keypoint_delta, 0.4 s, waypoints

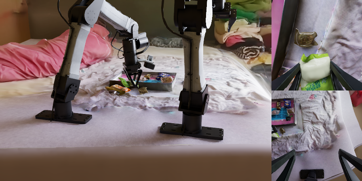R 293 110 1148, 14 88 46, 96 -1 -28, 98. L -9 364 1306, 12 99 -1, 22 -4 -98, 59. Camera 420, 0 29 96, 100 0 0

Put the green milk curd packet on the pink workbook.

R500500500495499501504499499 L544447585492501506550490499
